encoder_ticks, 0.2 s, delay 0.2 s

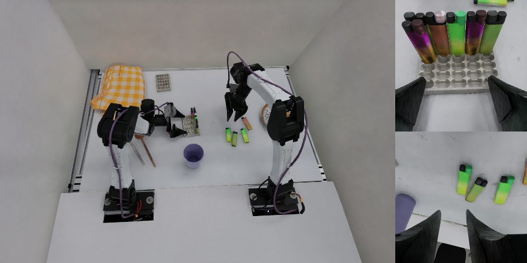R joints 17 121 107 -76 -14 13, 342 -150 101, -10 24 -97, 5 -97 -25, 33. L joints -12 122 48 45 70 28, 362 74 27, 10 -98 -17, -99 -10 0, 90. Camera -153 38 917, 47 -3 -88, -4 -100 2
2237,3428,3264,1180,1887,2199,33,1912,3435,2599,2559,2848,2364,90

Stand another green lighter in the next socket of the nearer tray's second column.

2224,3445,3234,1149,1983,2344,36,1910,3436,2601,2521,2832,2384,90
